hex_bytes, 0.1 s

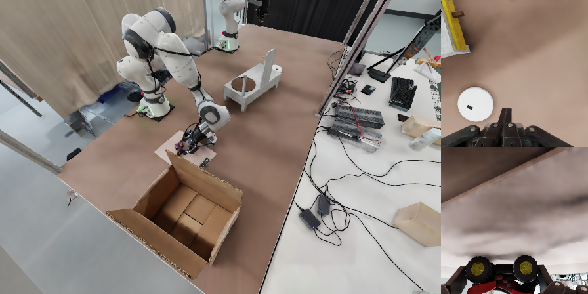R -243 843 594, -78 54 -32, 38 0 -93, 85. L 291 533 1507, -1 100 1, -51 -1 86, 1. Camera 864, -1 81 58, 100 2 0

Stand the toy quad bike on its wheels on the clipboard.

8027FD7F0800800800000800800800800800800FEA
